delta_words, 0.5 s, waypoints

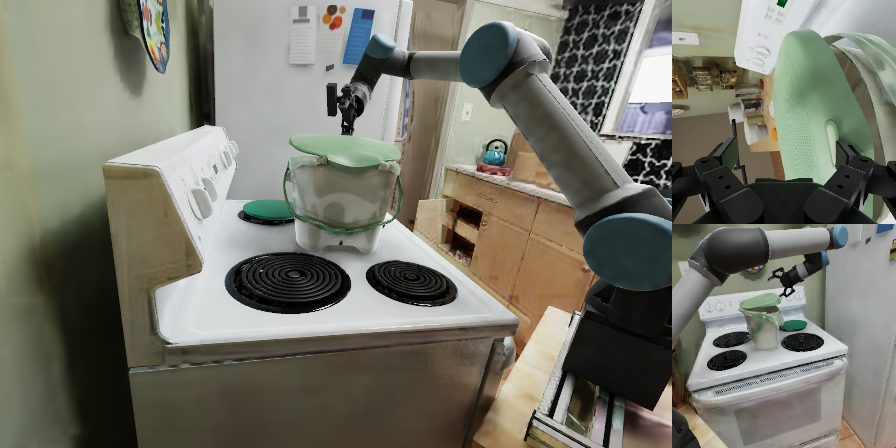R 19 20 880, -20 43 -88, 11 90 42, 85. Camera 321, 3 32 95, 100 -10 0

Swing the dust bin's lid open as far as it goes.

R right 11 up 115 near 99 tipaway 25 ccw 11 tipright 3
